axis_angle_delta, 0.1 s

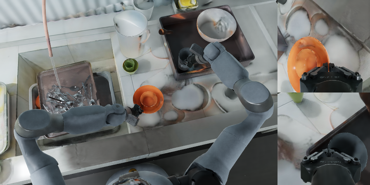R 635 -473 142, 41 21 -89, 70 -69 16, 4. L 418 -153 89, 18 -53 -83, -62 59 -52, 3. Camera 75 -30 1253, 37 -10 -92, -27 -96 0

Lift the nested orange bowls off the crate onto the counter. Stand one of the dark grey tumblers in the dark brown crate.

right position: 0.1 0.0 -0.7; rotation: 0.15 -0.74 -0.65 0.1; gripper: 0.0
left position: 0.4 -0.2 -1.8; rotation: -0.18 -0.95 -0.24 0.6; gripper: 0.0
